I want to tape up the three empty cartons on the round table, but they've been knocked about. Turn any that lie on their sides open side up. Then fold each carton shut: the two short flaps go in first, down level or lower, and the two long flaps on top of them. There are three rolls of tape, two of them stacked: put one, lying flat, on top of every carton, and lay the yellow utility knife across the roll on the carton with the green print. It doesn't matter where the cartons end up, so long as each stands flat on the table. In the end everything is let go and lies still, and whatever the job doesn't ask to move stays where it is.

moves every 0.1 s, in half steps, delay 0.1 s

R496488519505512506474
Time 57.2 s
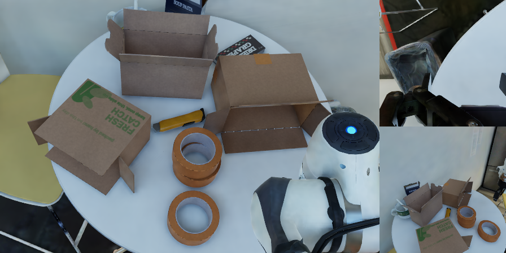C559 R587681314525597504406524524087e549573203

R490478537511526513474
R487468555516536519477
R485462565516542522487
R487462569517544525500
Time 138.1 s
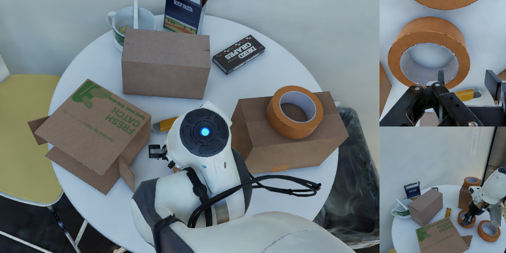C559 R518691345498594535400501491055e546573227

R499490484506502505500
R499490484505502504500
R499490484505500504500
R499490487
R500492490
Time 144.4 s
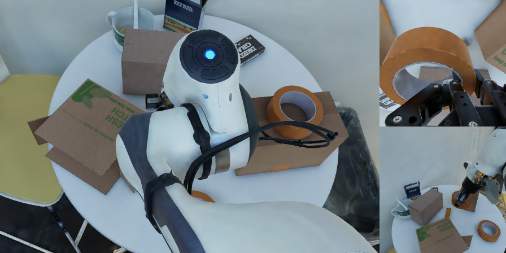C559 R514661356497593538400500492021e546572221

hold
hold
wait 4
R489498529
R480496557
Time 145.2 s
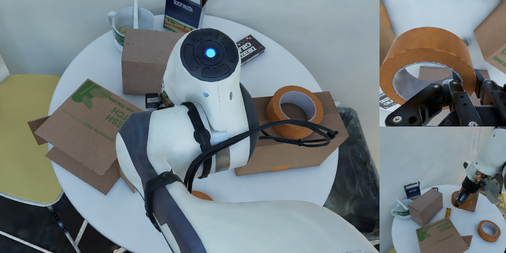C559 R513661356496593538400500491021e546572222

R472494583
R475498576
R474502583
R472500586
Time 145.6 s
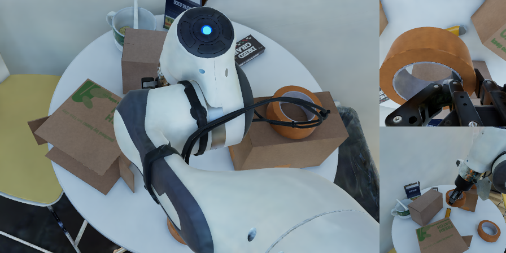C559 R510660365495593538401498490021e546573230

R468498595
R472498579
R472498583
R471496588
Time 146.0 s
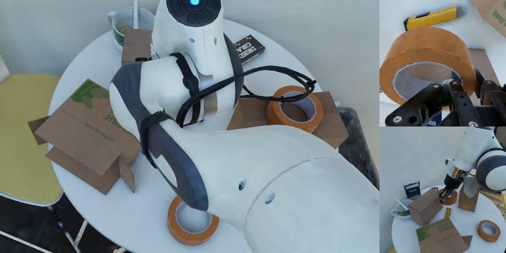C559 R507660376495593537401498489021e545576241

R468494598
R473496582
R472498586
R471498590
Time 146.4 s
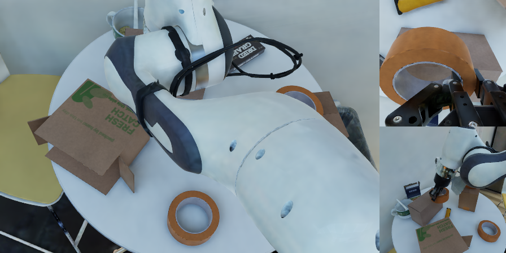C559 R503659387495593537401499489021e544581252

R470494599501506498490
R475494586501506498490
R475510588502506497490
R476522591502506497490
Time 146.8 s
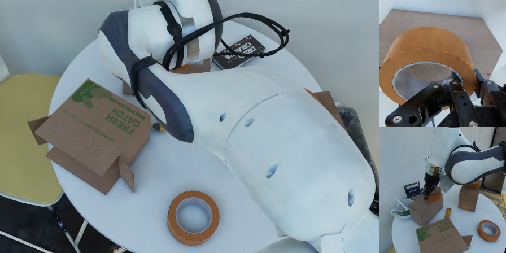C559 R499658398494593536401498489021e543587262

R481522577502506497490
R489534556502506497490
R499540536502506497490
R504536522504506495490
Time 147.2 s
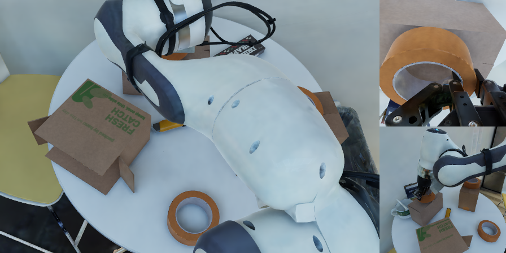C559 R495663406494593536401498489021e541594271

R505528516505506496490
R504512515507506498525
R503508512507508498525
R503508512507508498524
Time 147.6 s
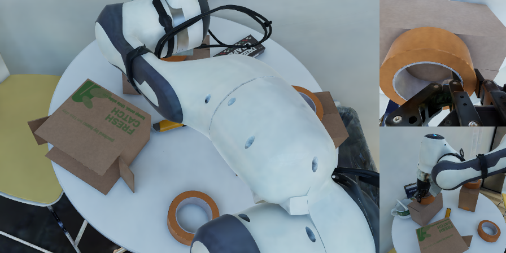C559 R495666407494594535401498489025e541596273

R503508512507506498517
R503508512507506498509
R503508512507506498500
R501510508504504498500
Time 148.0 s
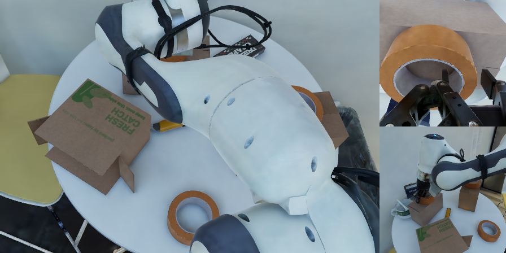C559 R496666408495593537400499490046e540596273

R500508503
R502504501
hold
hold
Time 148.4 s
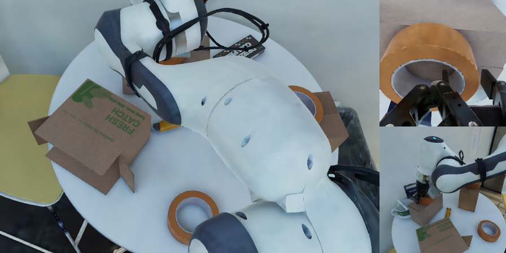C559 R495667409496593537400499491046e540597273

hold
R501460496
R501420496
R501384496
R501364488
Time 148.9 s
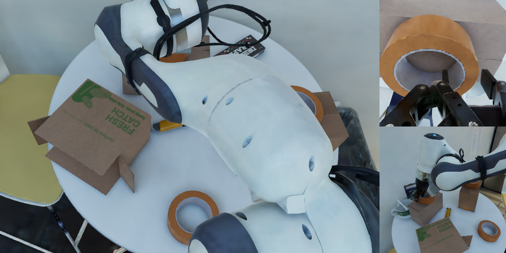C559 R496662410496592539400499492046e540596273

R499398484
R496442485494496501500
R495482486493496502500
R495502486492496501500
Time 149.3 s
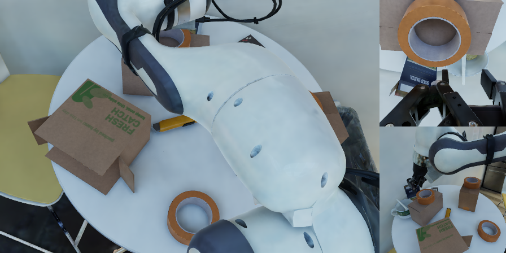C559 R496647411498591541400500494046e540595271

R495506486492496501500
R495504486492496501500
R494502491493494502500
R494498495495496504500
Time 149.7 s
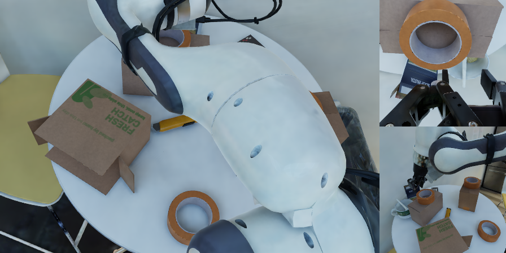C559 R497648409498592539400501493046e540595271

R494498498
hold
hold
hold
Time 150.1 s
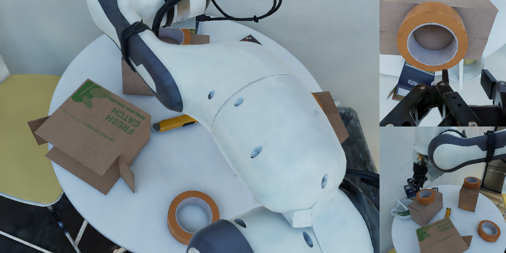C559 R495647409497593537400500492046e539595272

hold
hold
hold
hold
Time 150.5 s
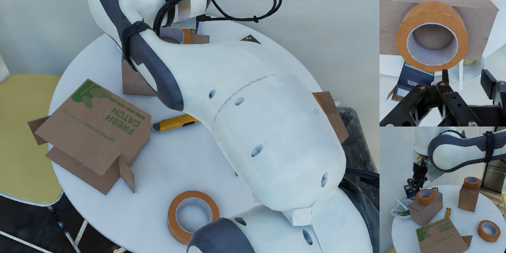C559 R496648409496593537400499492046e540595272

hold
hold
R500504470503494492540
R499506440502490487540
R499510413504488481539
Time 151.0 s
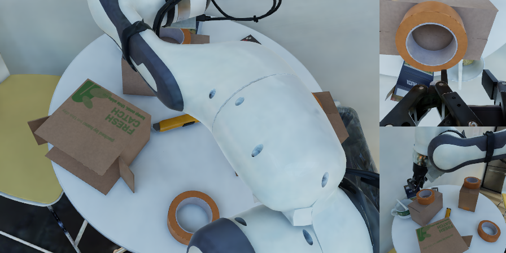C559 R495648408496593537400500491052e540595271

R506504418507490480530
R511504407509490477522
R516506400510488475513
R516510390512486474500
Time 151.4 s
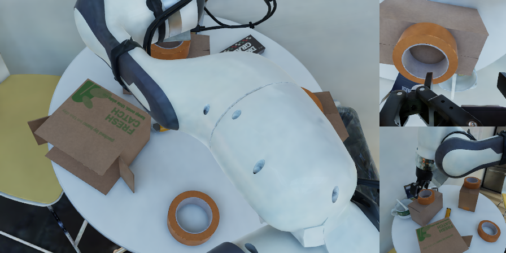C559 R493649398500593536401506484085e540589264

R517508409511490478500
R518508404511490478500
R519508400512490477500
R516510393513488475500
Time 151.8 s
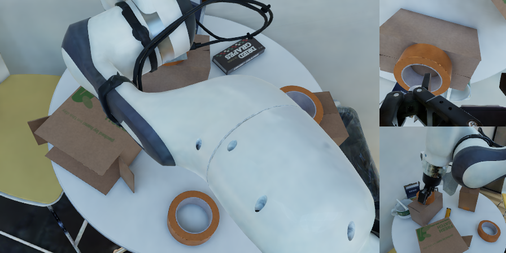C559 R492651386506592538404515478087e540582254

R514506409511490481500
R514506406511492481500
R516506403513492479500
R515508397514490478500
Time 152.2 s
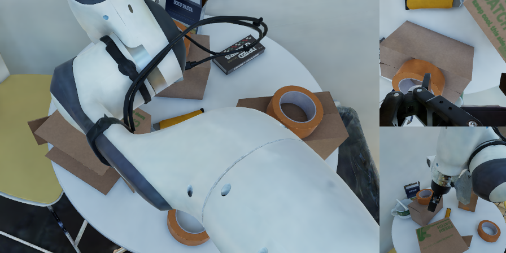C559 R492653374512591539408525471087e541578244

R514506413515492483500
R513504411515490483500
R515504407515490483500
R513506398514488481500
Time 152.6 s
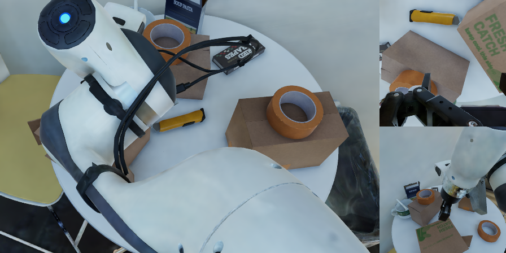C559 R491654362517589542412533466087e541575234

R512502415515492483500
R512502412515490483500
R514504409515490483500
R513506401514488481500
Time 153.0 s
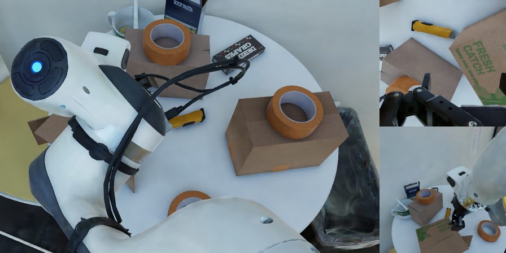C559 R490656350522587545418541461087e542573225

R513504418513490485500
R503506418515488479500
R492510420516484475500
R486514423516484475500
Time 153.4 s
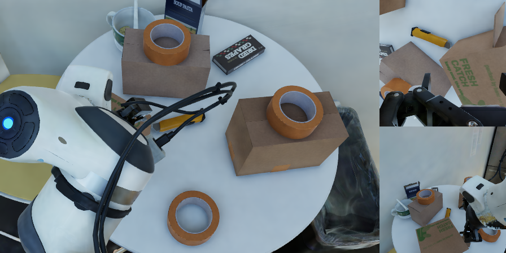C559 R489658339526583549425550456087e543572216

R468520442516482472500
R454522464515482469500
R454520481516484472500
R440526501513484472500
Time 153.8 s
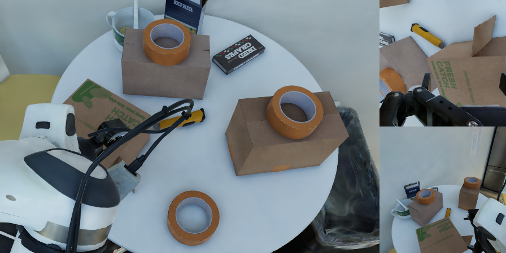C559 R481662329533575557441563450087e541573215

R428528517512482474500
R421528527510484475500
R436524527507488483500
R430520521509490484500
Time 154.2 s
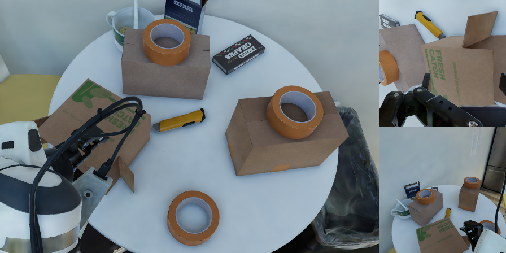C559 R476665331537570561453571448087e538573221

R422510512509490487500
R414504506509490487500
R418500504509490491500
R500500500500500500500
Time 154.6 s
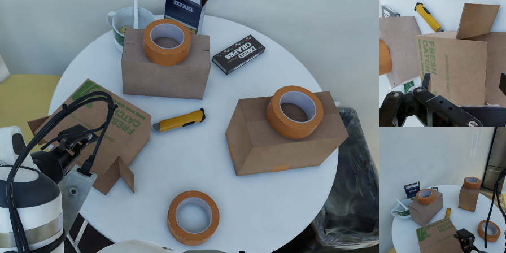C559 R472671333540567563461574445087e535575230

R500500500500500500500
hold
R500504497
R500502497
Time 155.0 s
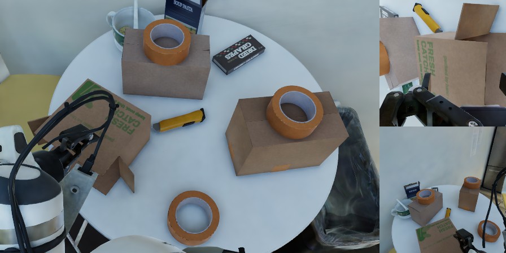C559 R472672333540568562461574445087e535575231

hold
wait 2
R488500499504488505500
R477500501509476511500
R469500502513466517500
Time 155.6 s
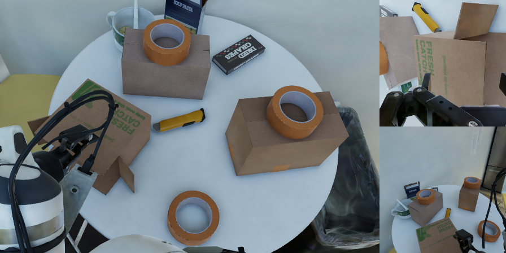C559 R471672333538568563461573444087e535575231

R476496502516460519500
R485494504519460521500
R488494503521460522500
R500512517516470519500
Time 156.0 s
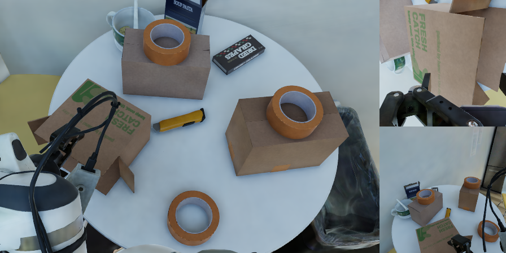C559 R464672335519567571465573441087e536574228

R508532533511480513500
R513548547506490509500
R509560556501494508500
R499544539500496507474
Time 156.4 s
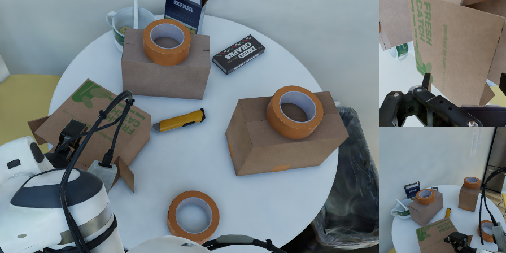C559 R466676341510563577468575443087e537574229

R490522525499496509474
R484498508501496508460
R484480498501494508465
R487472491502494507460
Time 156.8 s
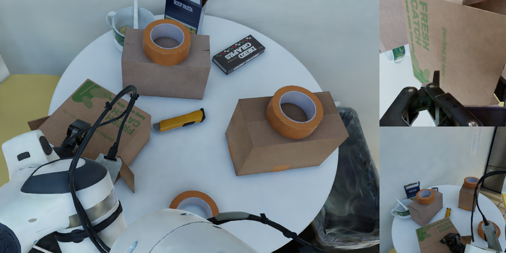C559 R465678345510564576467574442061e537575234

R491468486501496506463
R495474484499496504460
R497480483500496503461
R497488483500496503470
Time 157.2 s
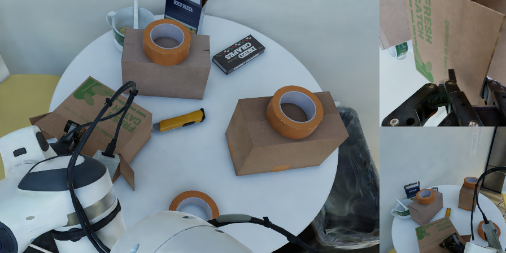C559 R464675345509564577466574442025e537575233

R499494484500496503479
R499496484499496502488
R500500483
R502502484
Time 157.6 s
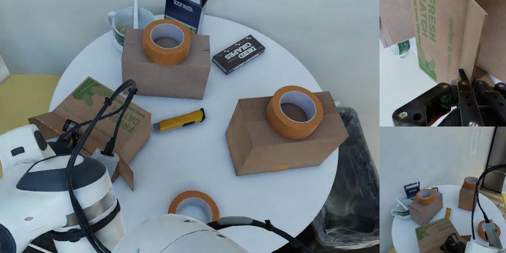C559 R463674345508563577466574442004e537575232

R504500488
R504500491
R506500495
R506500499
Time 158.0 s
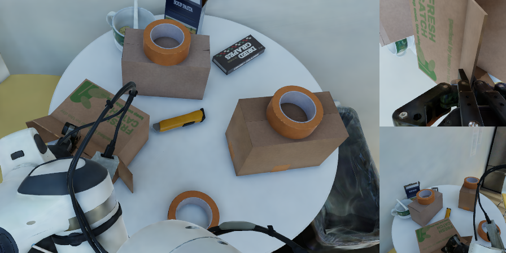C559 R463674343507564577467574441004e537574231

R504500501
R515484496492500504496
R525468489486500509496
R536452484481498513496
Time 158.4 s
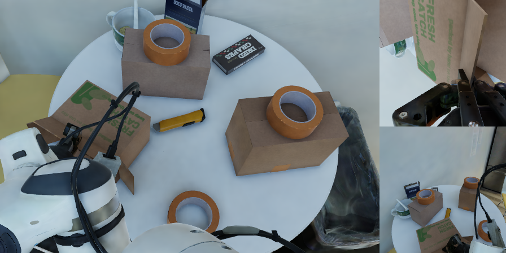C559 R464674342506566575466572439004e538574228

R544438480481498513496
R548434478481496513496
R548434475480496510496
R546438471480496510496
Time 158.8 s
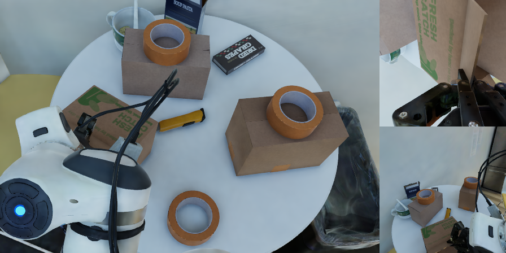C559 R471665340499576565460559430004e542573218

R541444468479496512496
R541448468477496511496
R541450468476496510496
R530468475480496503496
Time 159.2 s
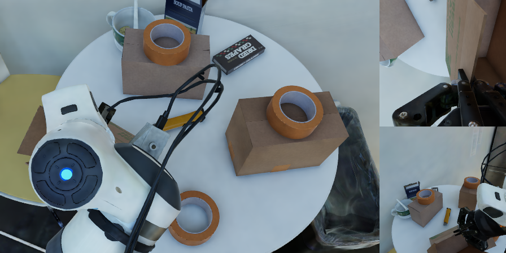C559 R476656337492582557457548424003e547572210

R516484482488496499496
R505500486494498495496
R500510490495498494496
R499510492495500494496
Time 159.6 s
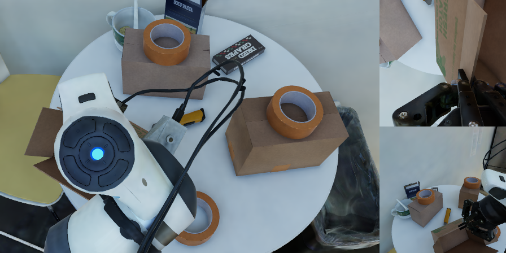C559 R479652335488584553456544421003e551572206

R499508494495500494496
R498504499496500495496
hold
R496496505
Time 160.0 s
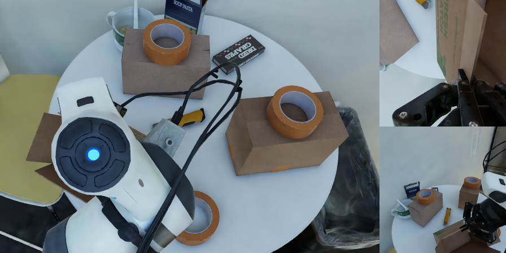C559 R480654334490585551457543420003e552572206

R495496506
R494498505
R495502504
R495504504
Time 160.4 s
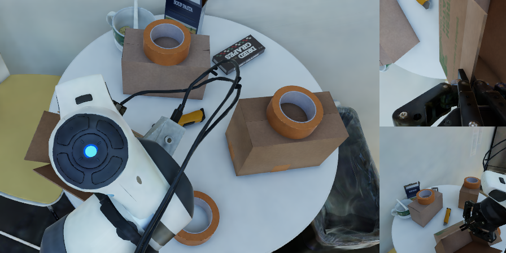C559 R480653334490585551457543420003e551572207

R498504503
R499502504
R502500504
R503500502
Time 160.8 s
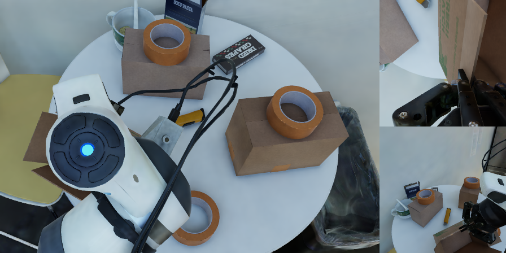C559 R479653334490586551458543420003e551572207

R503500502
R503500502
R503500502
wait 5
R518496476488494506496
R534494450476490512496
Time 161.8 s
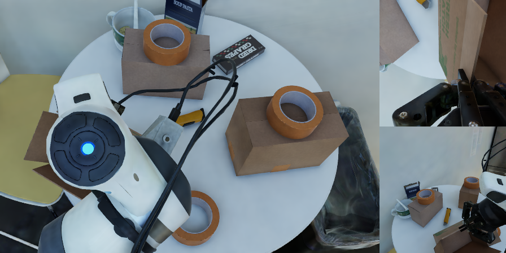C559 R479653334490586551458543420003e551572207

R536492447475488514496
R533508462481490513496
R525532479485492511496
R518546489486492509496
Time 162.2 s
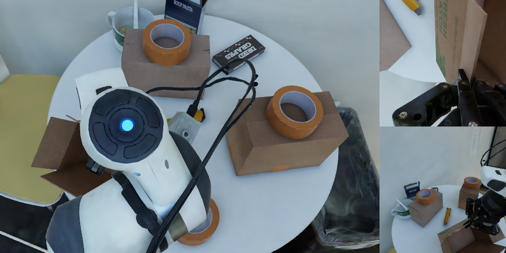C559 R484653332486589543458534416003e555573206

R511546498486494509496
R512538521483494513496
R514530542479496515496
R519526563475496517496
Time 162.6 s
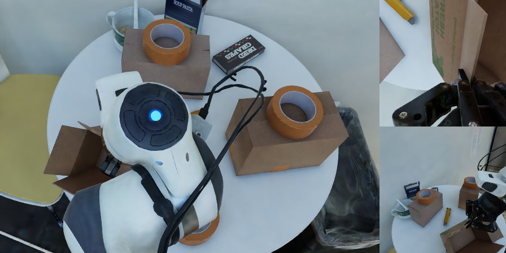C559 R489658333483591537458527413003e555572209

R521530577471496516496
R510528561473496513496
R510534564473496513496
R510538564472494514496
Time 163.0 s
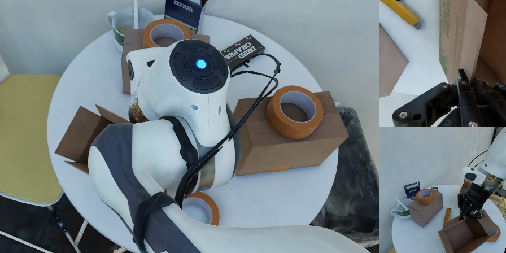C559 R494661343477593527456515411003e553572219

R509542563472494514496
R510544564473494513496
R509544563476496512496
R508542560477496511496
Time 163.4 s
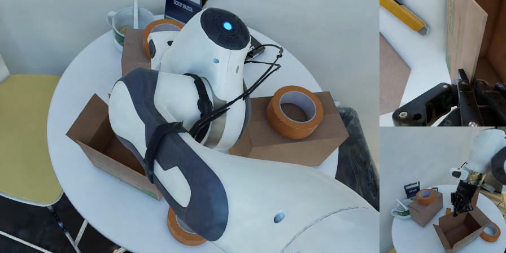C559 R499666353471595515456501410004e548574232

R503528544483496510532
R496516526490496507532
R491508513494496505531
R488504503495496506522
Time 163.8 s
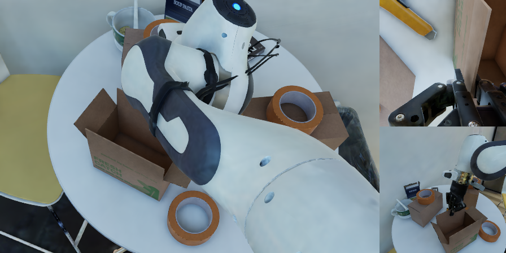C559 R501670359470595509456495410018e545576239

R488500499497496508513
R490500497498496506505
R494502498
R497504498
